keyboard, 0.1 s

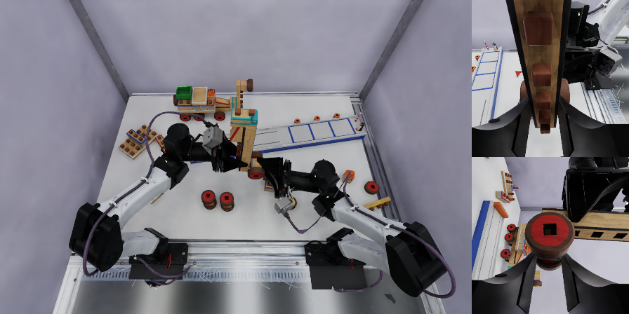R 63 713 395, -99 -2 16, 2 -100 0, 31. L 9 671 395, 100 0 -3, -3 -1 -100, 31. Camera 960, -2 86 51, 100 2 0

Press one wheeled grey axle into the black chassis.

R> a1 s1 x31 L> x31
